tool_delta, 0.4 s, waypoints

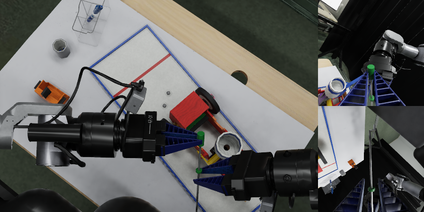R 86 941 83, -85 52 -4, -35 -62 -70, 31. L 74 867 150, 100 -4 -1, -3 -66 -75, 13. Camera 1197, 0 97 24, 100 0 0

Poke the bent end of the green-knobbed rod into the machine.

R500501503501499500469 L500500500500500500487
